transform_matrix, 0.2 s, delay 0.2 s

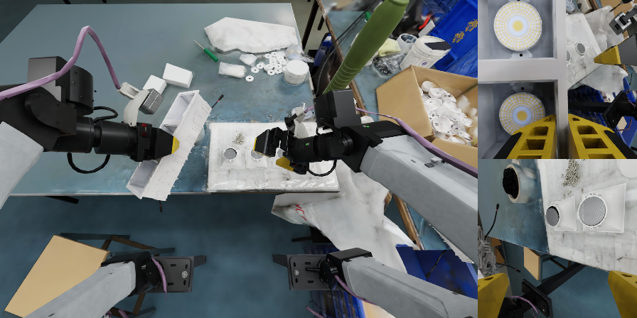R 276 -79 134, 24 67 -70, -5 -71 -70, 94. L 264 146 218, 30 -66 -69, -45 -73 51, 8. Camera 58 4 556, 44 -1 -90, -1 -100 0
right matrix: 0.970 -0.054 0.238 0.276 -0.204 -0.713 0.670 -0.079 0.133 -0.699 -0.703 0.134; gripper: 0.094
left matrix: 0.840 -0.452 0.299 0.264 -0.158 -0.731 -0.664 0.146 0.519 0.510 -0.686 0.218; gripper: 0.008

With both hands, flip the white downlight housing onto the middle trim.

right matrix: 0.967 -0.018 0.254 0.277 -0.233 -0.464 0.855 -0.072 0.103 -0.886 -0.453 0.157
left matrix: 0.928 -0.266 0.262 0.270 0.099 -0.502 -0.859 0.108 0.360 0.823 -0.439 0.223; gripper: 0.000
